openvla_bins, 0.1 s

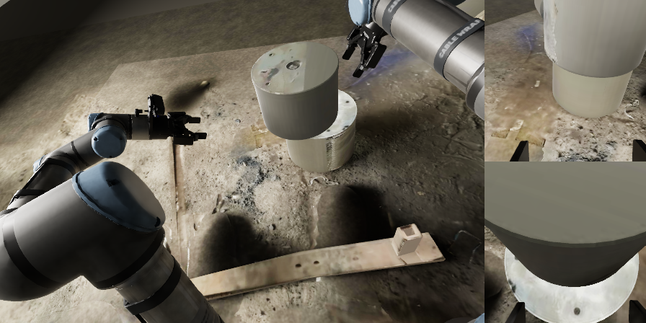R 306 -266 810, -27 64 72, -8 -76 64, 88. L -124 -108 910, 92 -3 38, 31 64 -70, 88. Camera 848, -24 -60 -76

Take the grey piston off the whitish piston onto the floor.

128 128 128 128 128 128 255 143 129 133 131 133 130 255
